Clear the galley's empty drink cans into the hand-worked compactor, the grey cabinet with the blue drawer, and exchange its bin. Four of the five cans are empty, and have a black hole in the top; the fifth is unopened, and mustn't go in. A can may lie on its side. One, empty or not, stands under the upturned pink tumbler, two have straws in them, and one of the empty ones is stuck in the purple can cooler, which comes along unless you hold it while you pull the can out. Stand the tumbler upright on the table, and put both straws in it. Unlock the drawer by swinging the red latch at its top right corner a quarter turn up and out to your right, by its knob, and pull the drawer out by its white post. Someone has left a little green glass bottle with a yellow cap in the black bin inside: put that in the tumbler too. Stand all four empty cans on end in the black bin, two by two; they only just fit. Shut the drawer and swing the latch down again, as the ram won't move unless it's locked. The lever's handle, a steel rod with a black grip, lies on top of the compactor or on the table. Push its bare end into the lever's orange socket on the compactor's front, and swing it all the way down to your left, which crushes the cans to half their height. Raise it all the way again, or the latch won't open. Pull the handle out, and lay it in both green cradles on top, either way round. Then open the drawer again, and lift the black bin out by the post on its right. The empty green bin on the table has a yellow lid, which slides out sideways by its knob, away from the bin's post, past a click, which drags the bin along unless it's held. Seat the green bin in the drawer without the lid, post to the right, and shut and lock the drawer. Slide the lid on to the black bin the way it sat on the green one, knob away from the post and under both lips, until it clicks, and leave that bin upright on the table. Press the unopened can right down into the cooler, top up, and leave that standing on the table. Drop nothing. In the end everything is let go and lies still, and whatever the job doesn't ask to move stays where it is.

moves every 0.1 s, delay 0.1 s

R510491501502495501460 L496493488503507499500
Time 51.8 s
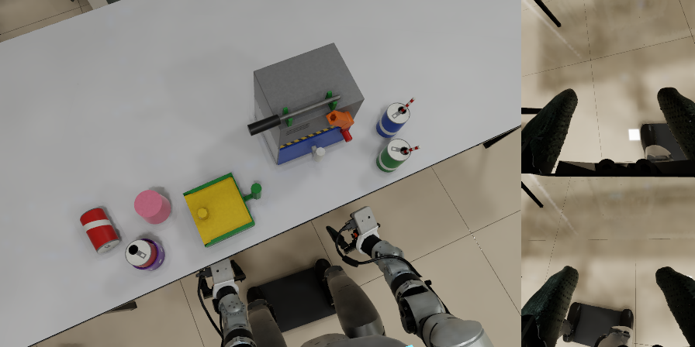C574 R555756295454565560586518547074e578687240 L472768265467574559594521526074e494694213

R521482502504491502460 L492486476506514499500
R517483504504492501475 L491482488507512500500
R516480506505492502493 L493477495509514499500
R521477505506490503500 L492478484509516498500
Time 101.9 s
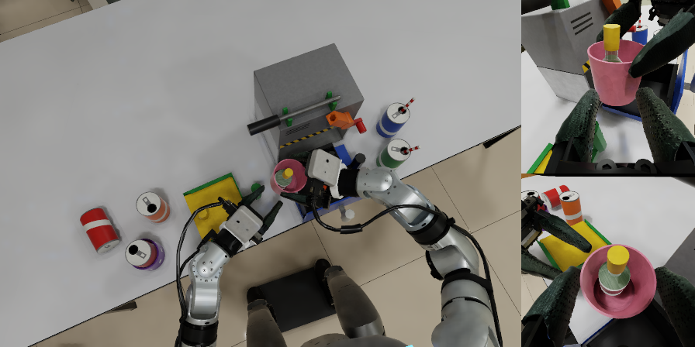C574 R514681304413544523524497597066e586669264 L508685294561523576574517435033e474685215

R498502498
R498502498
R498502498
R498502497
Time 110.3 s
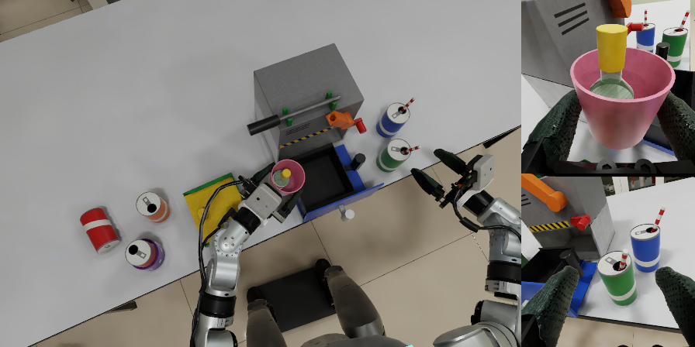C574 R587690316436521574576527559073e605674237 L516690305561523576575517436062e481685225

R504503500
R502502499
R501502498
R501503498
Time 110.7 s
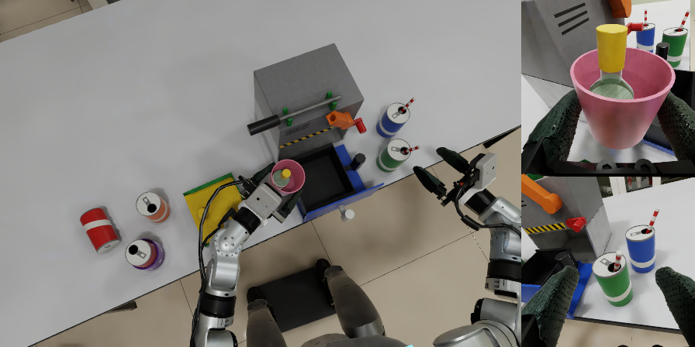C574 R589690316437520575577527558073e605674238 L516690305561523576575517436062e481685225

R501502498
R500502499
hold
hold
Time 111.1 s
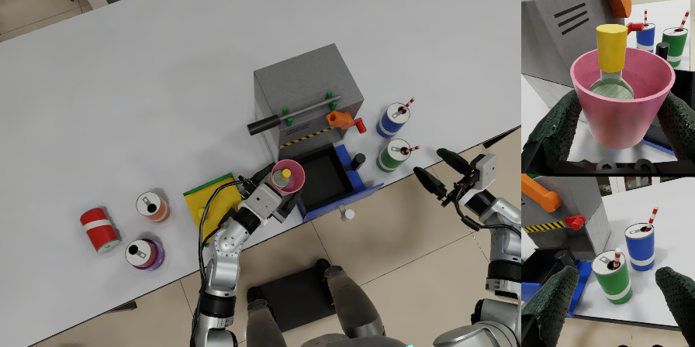C574 R589691316437521575577527557073e605674237 L516690305561523576575517436062e481685225

hold
R495502507500498501460
R492503513500497501460
R492504514500497500471
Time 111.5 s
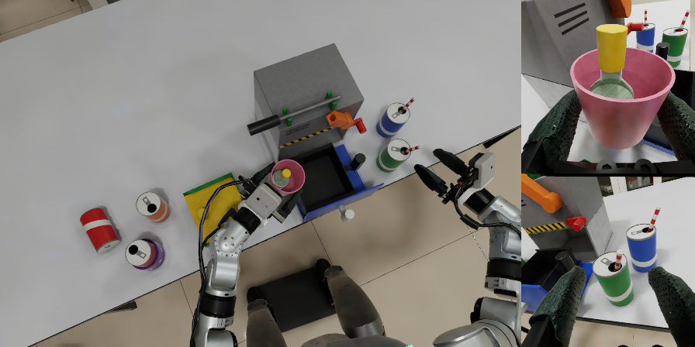C574 R588690317436520574576528558050e604674239 L516690305561523576575517436062e481685225

R494506511499498499490
R494505509
R494504507
R494504506
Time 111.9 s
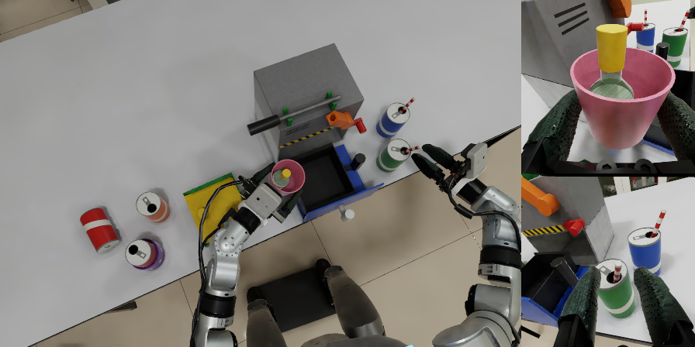C574 R585692321434520572575529560030e602674244 L516690305561523576575517436062e481685225

R494503507
R493503507
R493503507
R495503504
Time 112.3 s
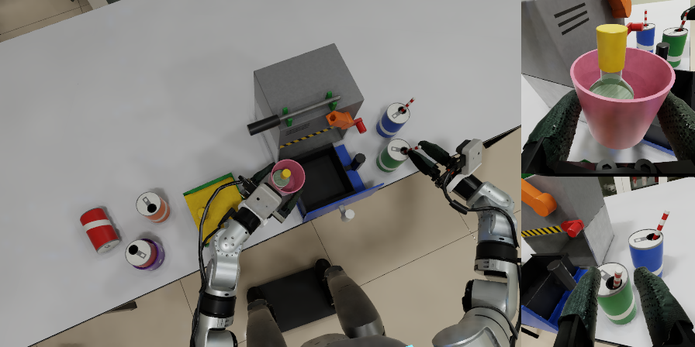C574 R584692323434521572575528560030e601674246 L516690305561523576575517436062e481685225

R497502502
R498501501
R498501501
R498501501
R498500501
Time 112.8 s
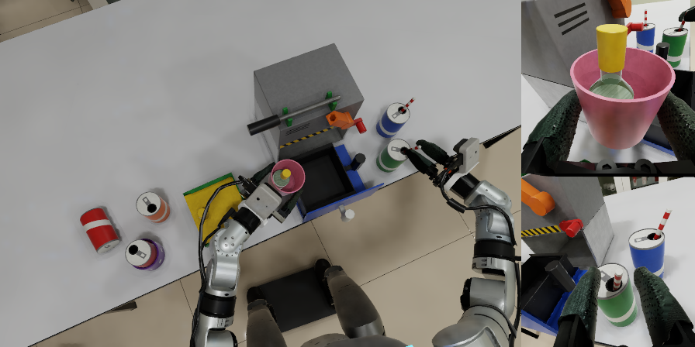C574 R583693324434521572575528560030e601674247 L516690305561523576575517436062e481685225

R498500501
hold
hold
hold
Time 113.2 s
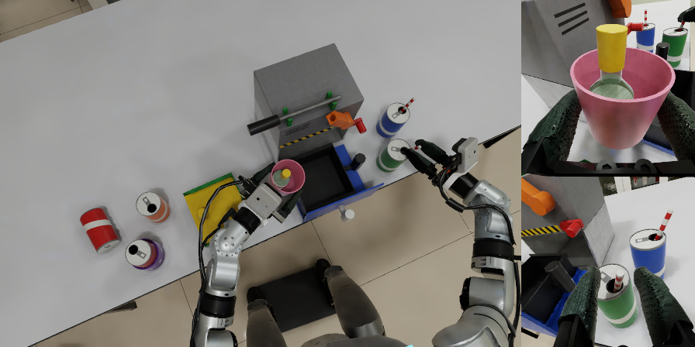C574 R582693324434521572575528560030e601674247 L516690305561523576575517436062e481685225

hold
R500500500500500500469
R500500500500500500469
R500500500500500500484
R500500500500500500495
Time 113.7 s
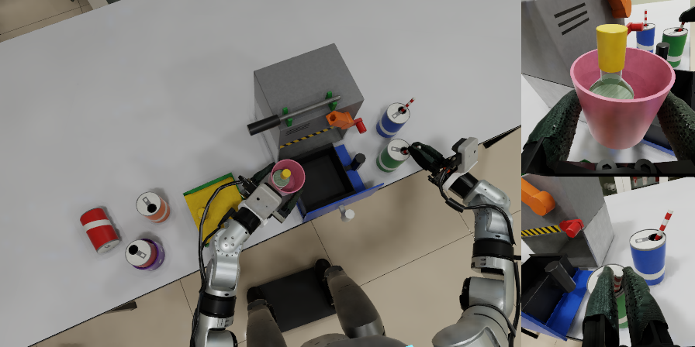C574 R582693324434521572575528560005e601674247 L516690305561523576575517436062e481685225

R500500500500500500495
R500500500500500500495
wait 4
R502485499499500495495 L496498501498501493490
R503471498498500490495 L492497502495502487490
R502471498498499492495 L492497502495502487490
R500472499499500493495 L483491504496503491490
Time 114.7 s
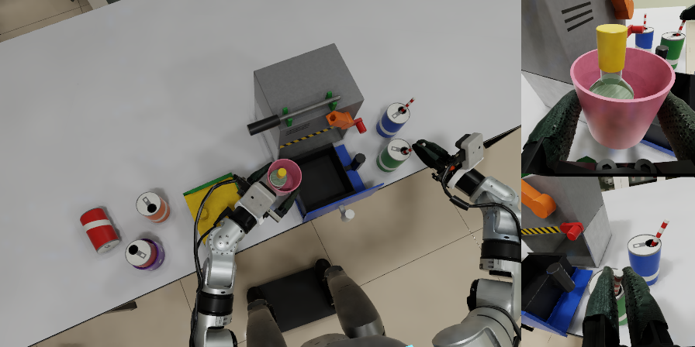C574 R583688324436527572577523560005e604671246 L514689306563521575575510434062e480684225

R502473499498500492495 L472486505497505493490
R502469498498500491495 L465484506497505494490
R500466499498501490496 L476491504498503495490
R496462499498501489496 L490497501498501496490
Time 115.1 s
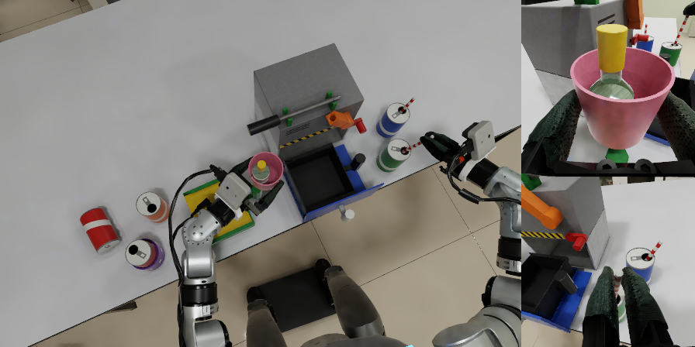C574 R584678324439536571579515560005e607666247 L506685308568519571572503430062e477680228

R497470499498500492495 L498499500
R488476497498497494495 L499497500
R479477496499494496496 L499498500
R479480496499494496496 L499498500
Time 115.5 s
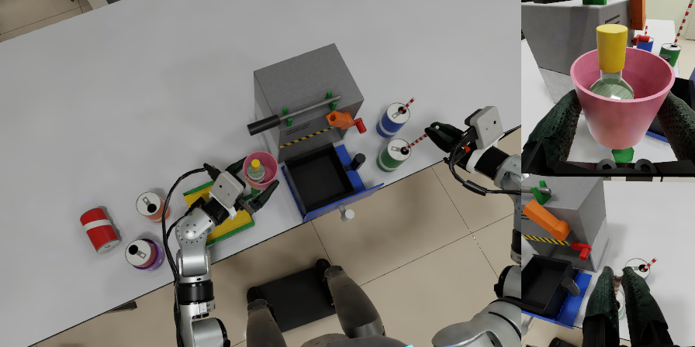C574 R580667324442543569579507561005e609659250 L504685308569519570571501430062e476679229

R476487495498492498495
R471488494499490499496
R464486493499487500496
R476491494499491500496
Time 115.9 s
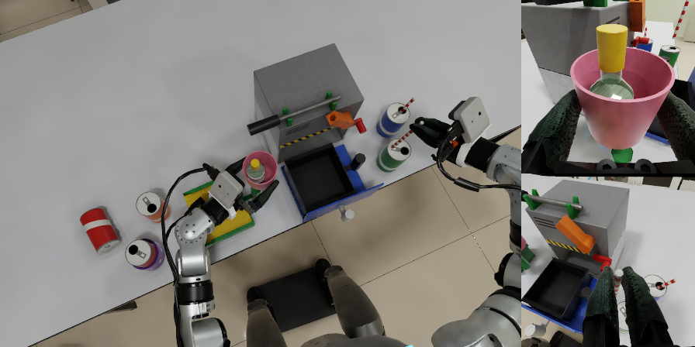C574 R570661323435544562571505570005e607655255 L504685308569518570571500430062e476679229

R477492494498491499495
R472490494499490499496
R464486493499488500496
R478494495498493500496
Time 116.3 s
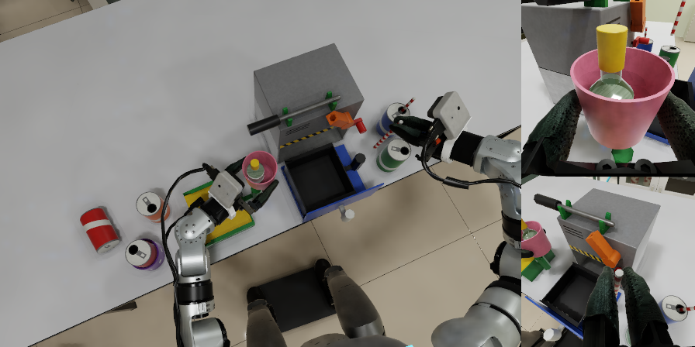C574 R559656321428545553561504579005e604652260 L504685308569518570571500430062e476679229

R477495494498493499496
R472491493499491499496
R464487492499489499496
R477494495498493499496
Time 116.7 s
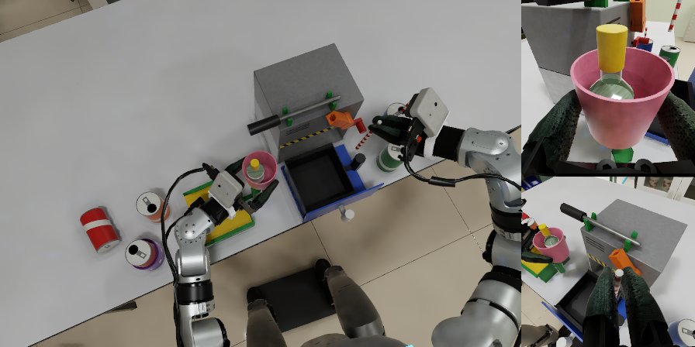C574 R548652318423546544551503586005e600649265 L504685308569518570571500430062e476679229

R477496495498493499496
R472493494498492499496
R465488493499490499496
R479494497499494498496
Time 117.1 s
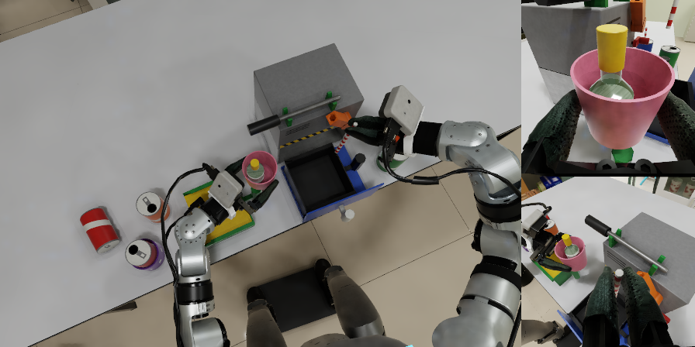C574 R537649315418546534540503592005e595646269 L504685308569518570571500430062e476679229

R479496496499494498496
R472493494500493499496
R464489492500490499496
R477494496499494499496
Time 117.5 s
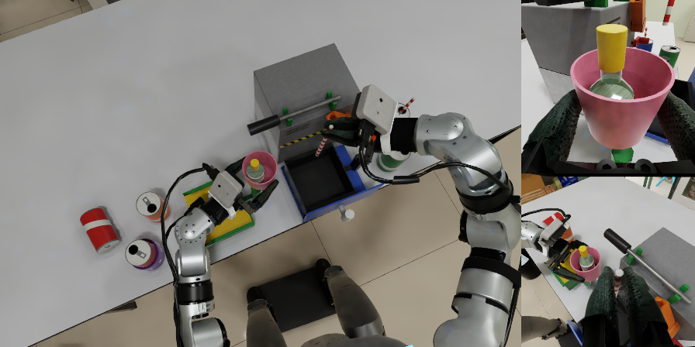C574 R526646313416548525529502596005e588643273 L504685308569518570571500430062e476679229

R478494497500494499496
R472492494500492499496
R466488492501490500496
R476493496500493500496
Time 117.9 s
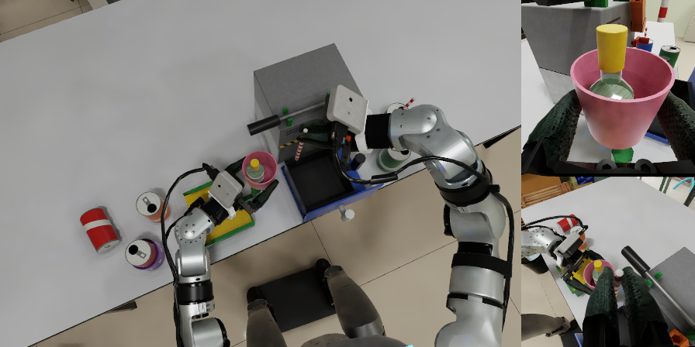C574 R516643310414549515519502598005e581639275 L504685308569518570571500430062e476679229

R481495497500495500496
R482494497501495500496
R481492496501495500496
R485493498501496500496
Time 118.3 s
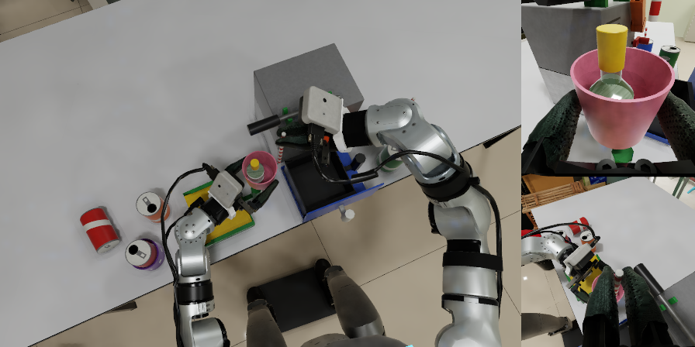C574 R508642307414550508510502599005e574637276 L504685308569518570571500430062e476679229

R488494498501497500496
R490495499
R491494498501498501496
R491494498500497501496
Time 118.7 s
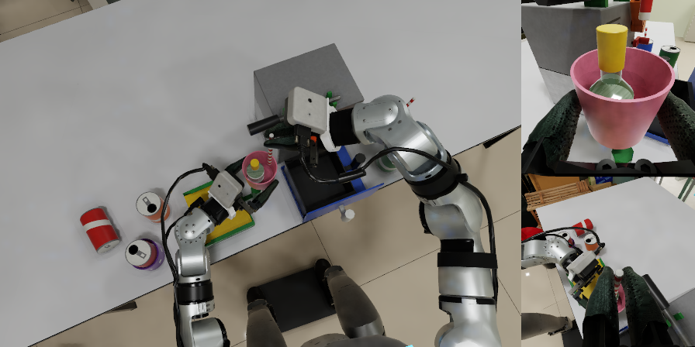C574 R504641306414550505507501600005e570635276 L504685308569518570571500430062e476679229

R491493498
R491494499501498500495
R494495499
R497495500
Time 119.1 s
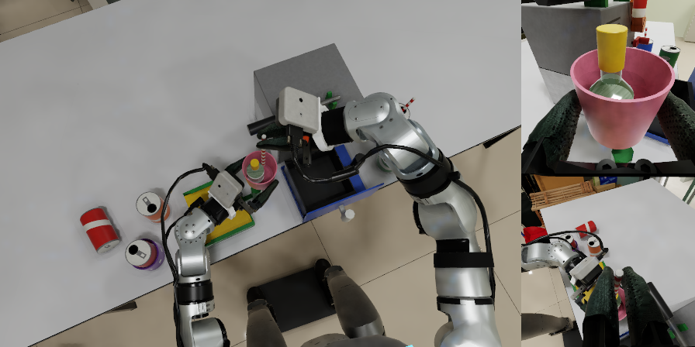C574 R501641306414550502504501600005e568634276 L504685308569518570571500430062e476679229

R499495500
R499495500
R498495499
R498495500
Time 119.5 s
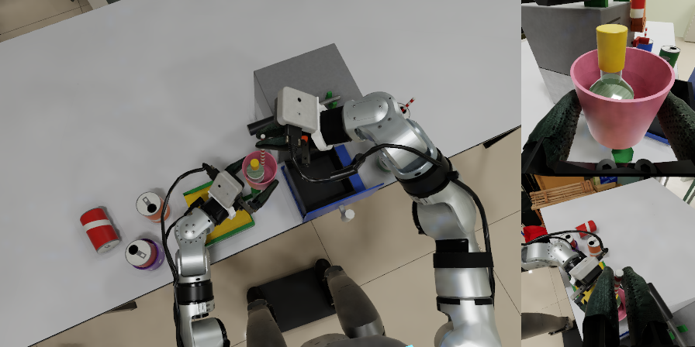C574 R501641306414551502503501600005e568633276 L504685308569518570571500430062e476679229

R499496500
R500497500
R500498499
hold
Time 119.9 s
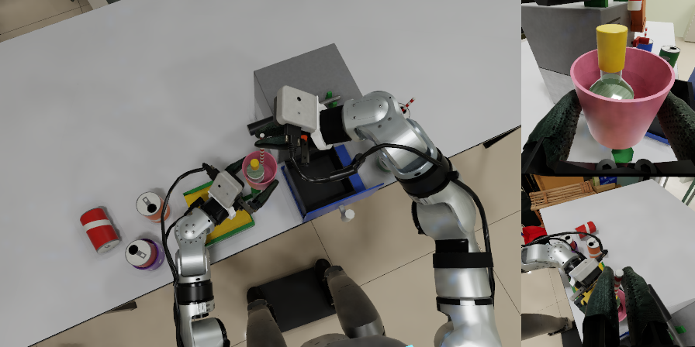C574 R500640306414550503503501600005e567633276 L504685308569518570571500430062e476679229

hold
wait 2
R503506509
R507513518
R506525517
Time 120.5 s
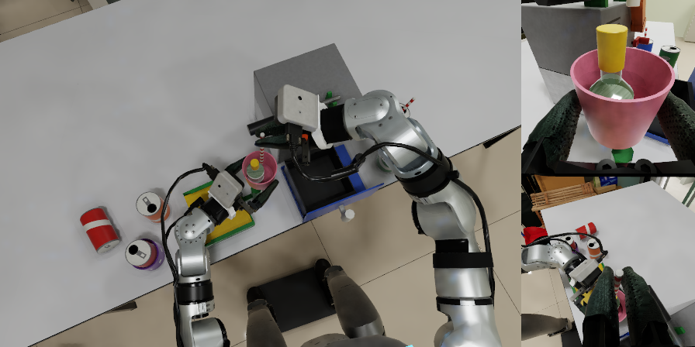C574 R501640307413550502503500600005e567634276 L504685308569518570571500430062e476679229

R504535510
R501536502
R498527499
R497520498
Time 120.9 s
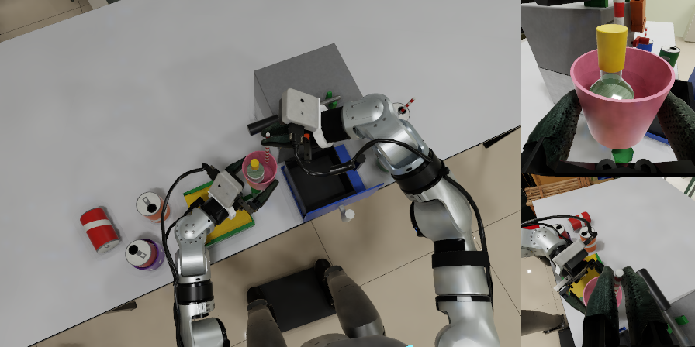C574 R503651311414551503504501600005e569639277 L504685308569518570571500430062e476679229

R498512499
R499510499
R499511499
R499512499
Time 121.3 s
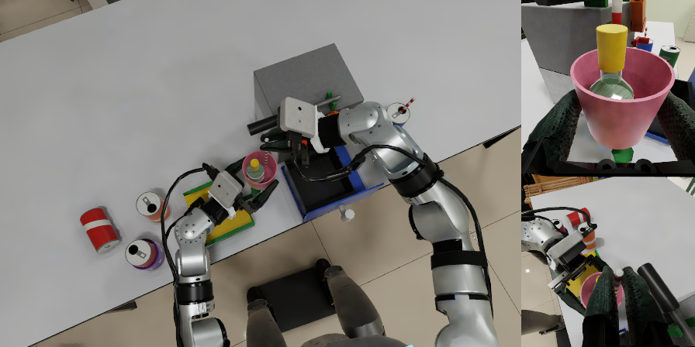C574 R503656310414551503503500600005e570643277 L504685308569518570571500430062e476679229

R499510499
R499509499
R499509499
R499510499
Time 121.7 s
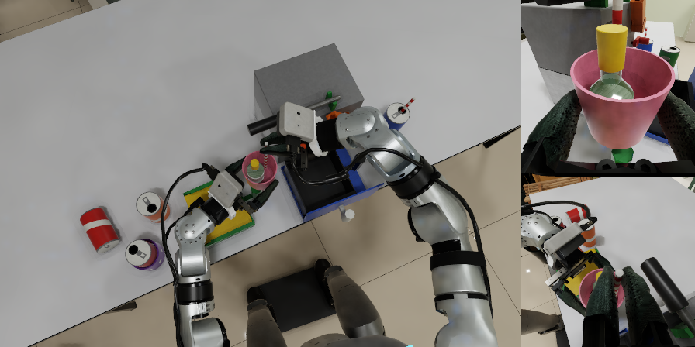C574 R502660310414550502503501600005e571646276 L504685308569518570571500430062e476679229

R499508499
R499505499
R500502499
R500502499
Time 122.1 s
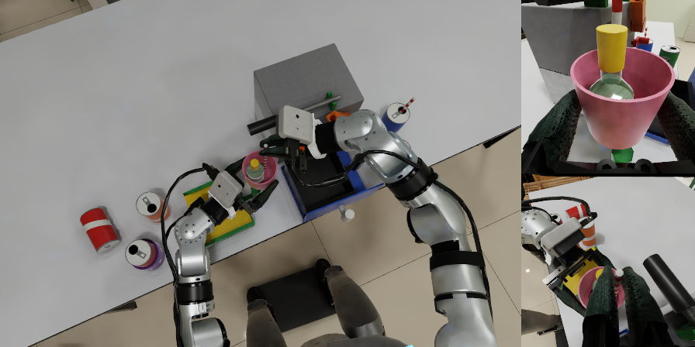C574 R502661310414550502503501600005e571647276 L504685308569518570571500430062e476679229

R500502499
R500502500
hold
hold
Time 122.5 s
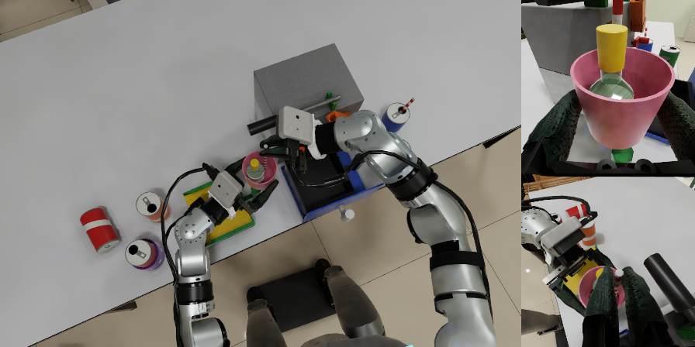C574 R502662310414550502503501600005e571647276 L504685308569518570571500430062e476679229

hold
hold
hold
R500500500500500501525
R500500500500500501525
